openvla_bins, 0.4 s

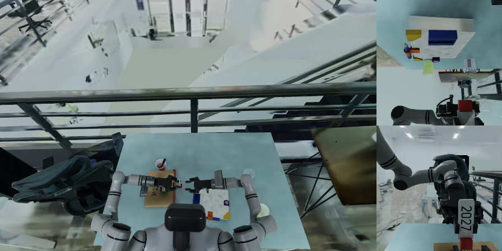R -1 344 1026, -97 13 20, 2 -79 62, 39. L -56 331 1012, 98 15 16, 2 -79 61, 25. Camera 1233, -3 -62 -78

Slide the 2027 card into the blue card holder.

115 129 130 129 129 128 153 128 128 128 128 128 128 93
